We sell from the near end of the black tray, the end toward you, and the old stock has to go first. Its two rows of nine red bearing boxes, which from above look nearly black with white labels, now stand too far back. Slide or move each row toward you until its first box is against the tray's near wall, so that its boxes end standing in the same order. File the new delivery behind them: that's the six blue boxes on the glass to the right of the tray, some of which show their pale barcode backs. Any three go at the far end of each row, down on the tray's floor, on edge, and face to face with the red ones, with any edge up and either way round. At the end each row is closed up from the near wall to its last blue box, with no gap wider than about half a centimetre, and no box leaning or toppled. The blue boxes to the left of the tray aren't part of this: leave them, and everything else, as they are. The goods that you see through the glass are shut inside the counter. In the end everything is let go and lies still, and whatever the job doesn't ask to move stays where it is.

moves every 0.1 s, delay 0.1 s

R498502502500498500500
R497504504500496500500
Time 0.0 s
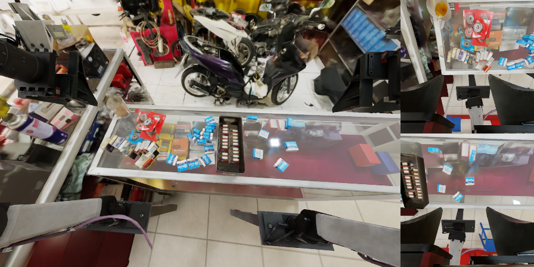C561 R592564302502588548600501496087 L416564313505588546600498492087

R492509509499490500500
R488514514499485500500
R479522522498477500494
R474526526498471501494
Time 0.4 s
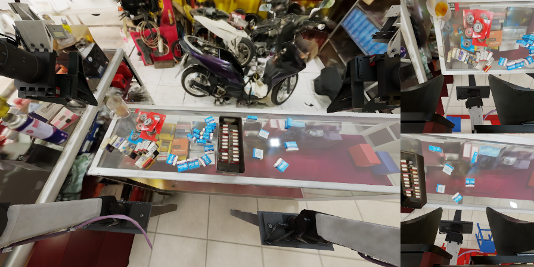C561 R590568306497588547600499507085 L416564313505588546600498492087

R469531530497465500492
R467534532497462500495
R465535533497459500493
R465535533498458500495
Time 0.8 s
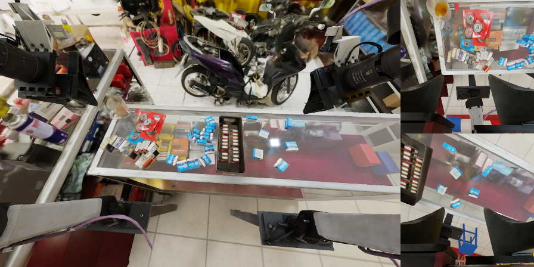C561 R581580316482591538591501541076 L416564313505588546600498492087

R465534534499457500493
R465531535501457500495
R465527538503457500493
R465524539505456500495
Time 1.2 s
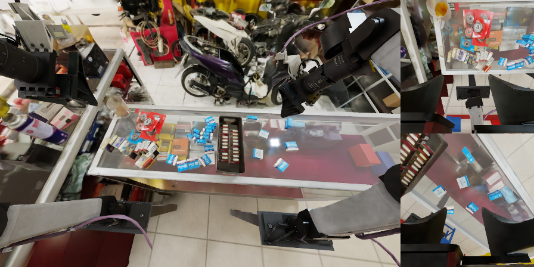C561 R571594326471593521567504575067 L416564313505588546600498492087

R466523538505457500494
R467524536504459500500
R472524531504465501495
R476524526505471502500
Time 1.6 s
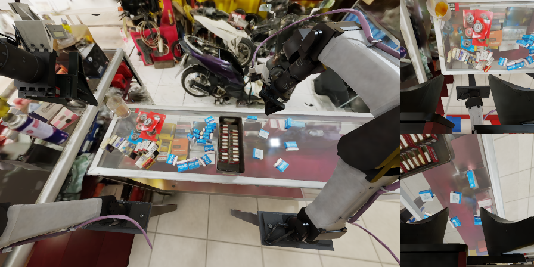C561 R562606337466594507532504595060 L416564313505588546600498492087

R485525516505481502500
R490528510505489503500
R493525503502494503500
R494519496499496502500
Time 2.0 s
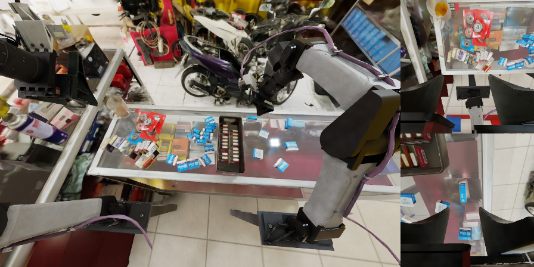C561 R560617341466594504518502598059 L416564313505588546600498492087

R494506499501497502500
R494502499501498503500
R494498499501498503500
R494496500501498503500
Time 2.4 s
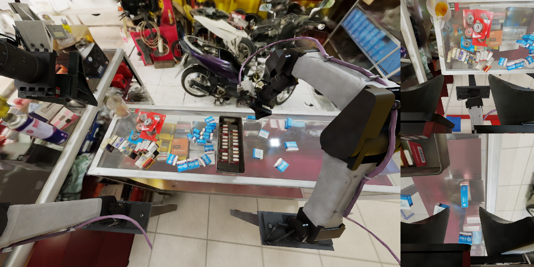C561 R560619341466594504517502599059 L416564313505588546600498492087

R494495500501499503500
R494495500
R494495500
R494495500
R494495500
R495495500
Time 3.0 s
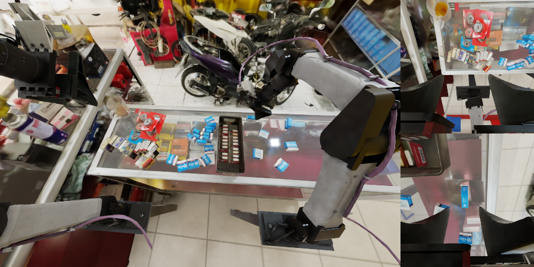C561 R560619341465594504517502599059 L416564313505588546600498492087

R496495500
R497496501
R498496501
R498496501
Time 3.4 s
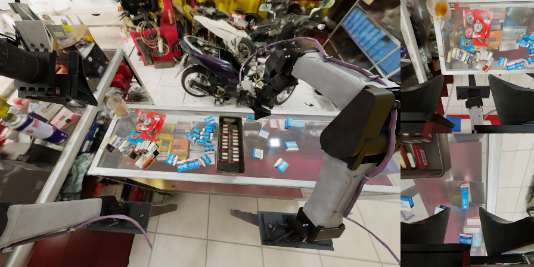C561 R559619341464593503516503599059 L416564313505588546600498492087

R498496501
R498496501
R498496501
R499496501
R500496501
R500496501
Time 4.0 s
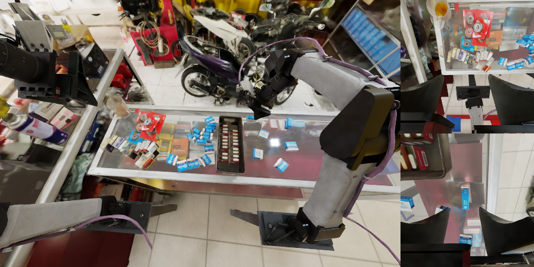C561 R558619341463593503516503599059 L416564313505588546600498492087

R500496501
R500496501
R500496501
R500496501
R500496501
R500500501
R501504500
R501515499499499499500
R502526494497499499500
R502534492495499499500
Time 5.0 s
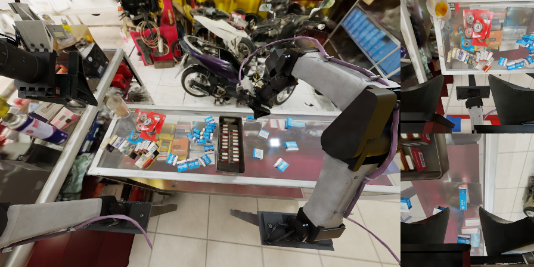C561 R558620342463593506516500599059 L416564313505588546600498492087

R503537491495499499500
R502532493495499499500
R502529492495499499500
R502524493495499499500
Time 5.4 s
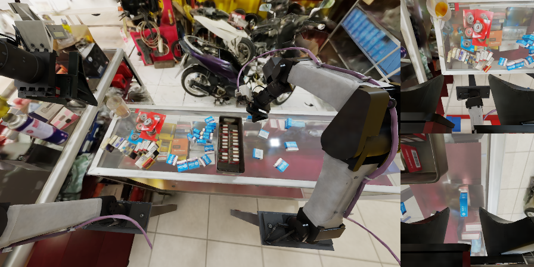C561 R558626342463593506515500599059 L416564313505588546600498492087

R502522492495499499500
R502515496496500499500
R502511499498500499500
R502510499498500499460
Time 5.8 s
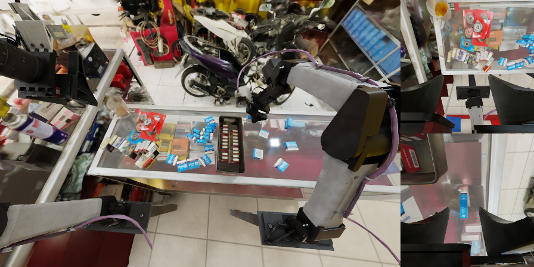C561 R558626341463593506515500599059 L416564313505588546600498492087

R502511499498500499460
R502511499498500499460
R502510499498500499481
R502510498498500499486
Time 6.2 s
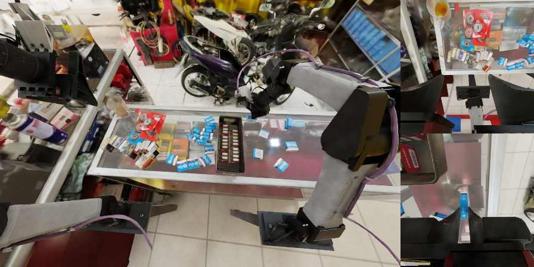C561 R558626341463593506515500599015 L416564313505588546600498492087

R502511498498500499486
R502511498498500499486
R502505498
R502500497
R502483498
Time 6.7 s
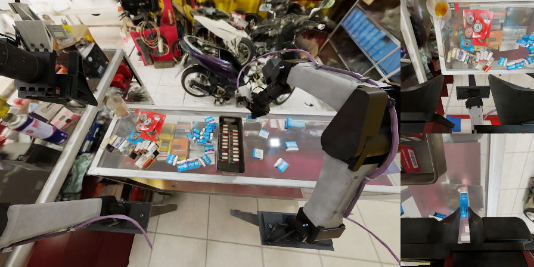C561 R558626341463593505515500599015 L416564313505588546600498492087

R502467501
R495452503
R489445501503499500490
R471456490505498500490
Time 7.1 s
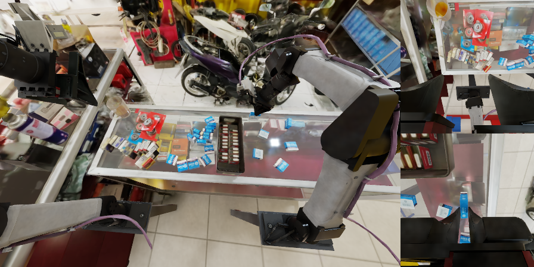C561 R557613339464593502514504599015 L416564313505588546600498492087

R457467482507498499490
R448479470504499499490
R449489463501501498490
R459506471499503497490
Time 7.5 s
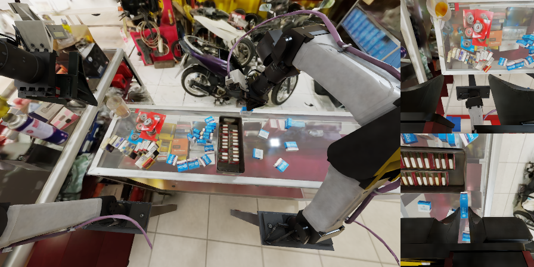C561 R539601332461592509506493600015 L416564313505588546600498492087

R467519480498504496490
R483534493497505496490
R496544502496506496490
R504540504496505496490
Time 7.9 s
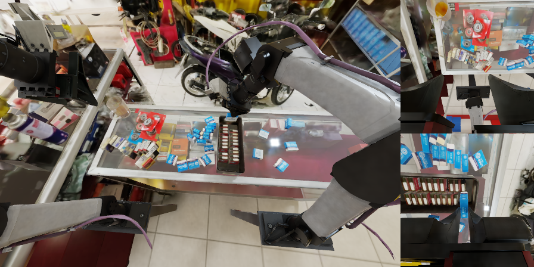C561 R527605328460591511506491599015 L416564313505588546600498492087

R506536504495504495490
R506530501495503495490
R506528500495503495490
R507526499494503496490
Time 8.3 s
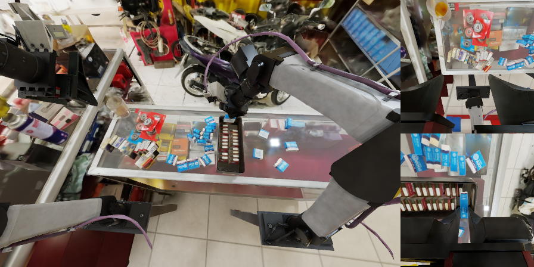C561 R527608330461591512507490599015 L416564313505588546600498492087

R508524499495503496490
R507523500495503496490
R507523499495503496490
R506522499495503496490
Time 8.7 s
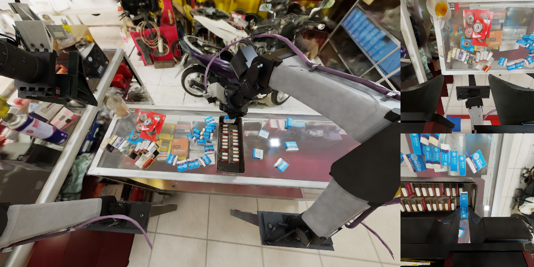C561 R527609330461591512508490599015 L416564313505588546600498492087

R506522499495502496490
R507522499495502496490
R507522499495502496490
R507522499495502496490
R507522499495502496490
R506522499495502496490
R506519499495502496490
R505513500497502497490
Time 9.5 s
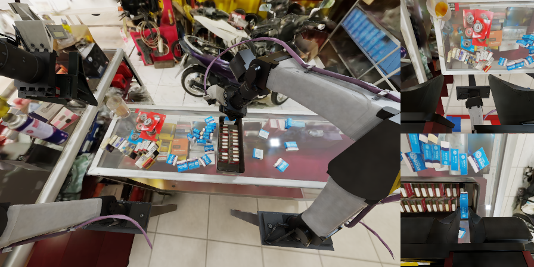C561 R528613329463592509508493599015 L416564313505588546600498492087

R504507501
R503506500
R503506500
R503506500
R503506500
R503506500
R503506500
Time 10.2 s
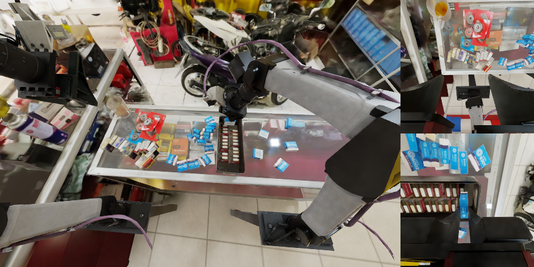C561 R528613329464593509509493599015 L416564313505588546600498492087

R502505500
R502503500
hold
hold
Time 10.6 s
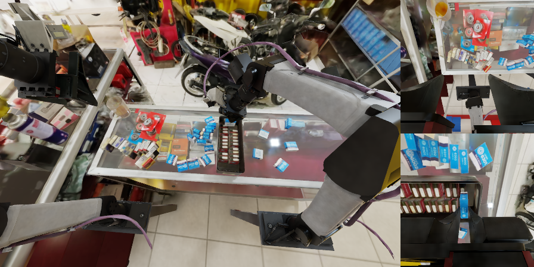C561 R529615329465593508509495599015 L416564313505588546600498492087

hold
R501495501501500501490
R501490501503500501490
R500482497503500502490
R500473493504501503490
R500479482499501502490
R499487473494502501490
R496499479494501502490
R494508488496501502490
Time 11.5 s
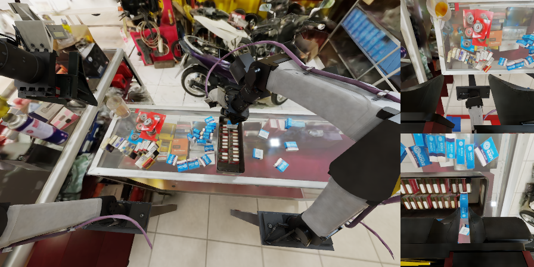C561 R531614324467594504512500599015 L416564313505588546600498492087

R492507493499499503490
R492506496501499503490
R493505495500498503490
R493505494499498502490
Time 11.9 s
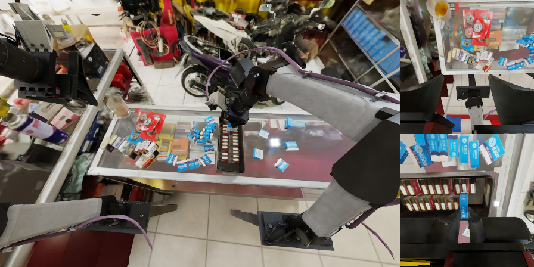C561 R530616324465594505514499599015 L416564313505588546600498492087

R493505495498498501490
R493505495498498501490
R493505495498498502490
R493505495498498501490
R493505495498498501490
R493505495498498501490
R493505495498498501490
R493505495498498501490
R493505495498498501520
R494504495498498501520
R494504495498498501516
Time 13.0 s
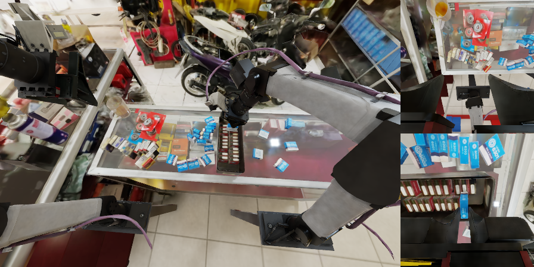C561 R529618322465594503512501599033 L416564313505588546600498492087

R498498499
R500494502
R500494502
R501496503
R503498504
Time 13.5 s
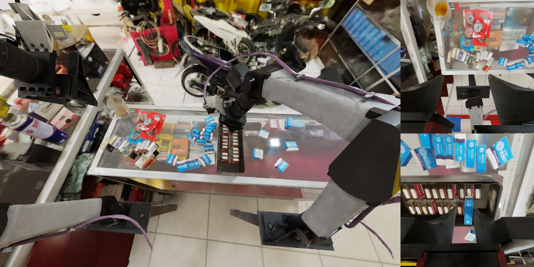C561 R528619322465594502512503599033 L416564313505588546600498492087

R504500505502501501500
R505501506
R504500504
R504497504
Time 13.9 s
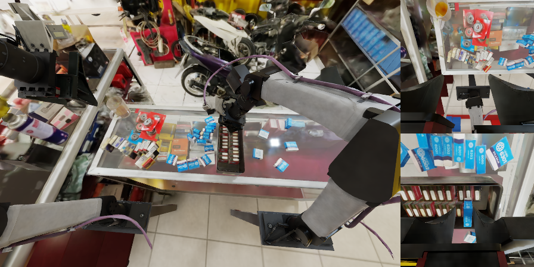C561 R528621322465594502512502599033 L416564313505588546600498492087

R504495504502501500467
R504495504502501500467
R504495504502501500486
R504495504502501500486
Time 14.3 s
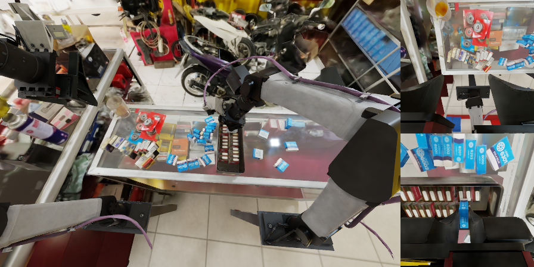C561 R528621322465593502512502599015 L416564313505588546600498492087

R504495504502501500486
R504490504503501501490
R504486504504501501490
R504473505508501503490
R503461505511501504490
R503451517510500502490
R503444529508500500490
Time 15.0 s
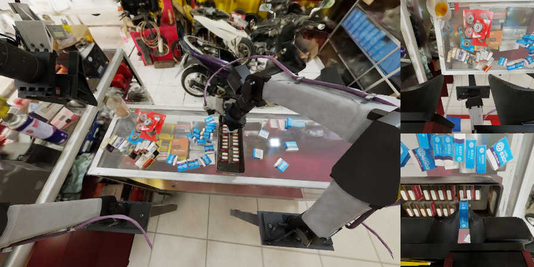C561 R528617321464593503512501599015 L416564313505588546600498492087

R501467532508500500490
R503500528508500500490
R508515515504500498490
R510514508502500497490
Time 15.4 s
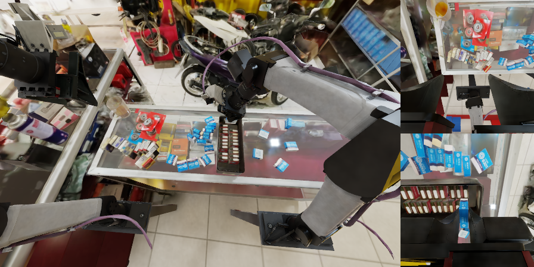C561 R526614328463593507511497599015 L416564313505588546600498492087

R510504507503500498490
R509497507504501499490
R509494507504501499490
R509492506503501499490
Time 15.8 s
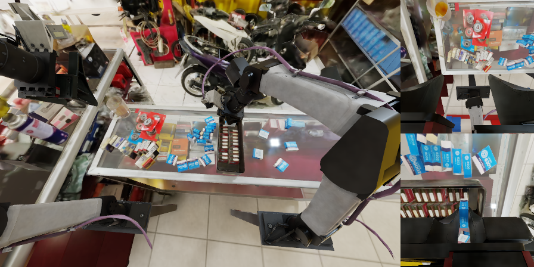C561 R527617328464593506511498599015 L416564313505588546600498492087

R509491507504501499490
R509490507504501499490
R509491507504501499490
R509490507504501499490
R509490507504501499490
R509490507504501499490
R508490507504501499490
R508490507504501499490
R507490507504500500490
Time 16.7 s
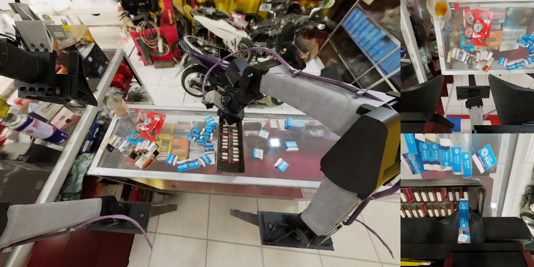C561 R527617328465593507511497599015 L416564313505588546600498492087

R506490506503500500490
R506490506503500500490
R505490505503500500490
R504490505503500500490
